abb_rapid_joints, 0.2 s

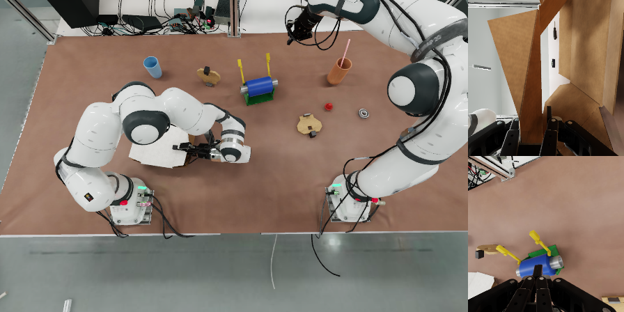R joints 19 18 -2 -97 24 122 15, 628 -241 287, 6 37 -93, -14 -92 -37, 1. L joints -50 49 -26 -109 34 62 -92, 189 295 98, 13 99 -7, -3 -7 -100, 30. Camera -151 9 1051, 30 1 -95, -1 -100 -1
T_ROB_R: MoveAbsJ [19.3,17.5,-2.2,-97.1,24.4,122.3,15.2], vmax, fine, tool0;
T_ROB_R: g_MoveTo 1.2;
T_ROB_L: MoveAbsJ [-49.7,48.9,-26.1,-108.9,33.9,62.1,-92.3], vmax, fine, tool0;
T_ROB_L: g_MoveTo 30.0;

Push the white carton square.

T_ROB_R: g_MoveTo 1.3;
T_ROB_L: MoveAbsJ [-52.2,53.3,-23.9,-104.8,35.7,58.3,-92.7], vmax, fine, tool0;
T_ROB_L: g_MoveTo 30.1;
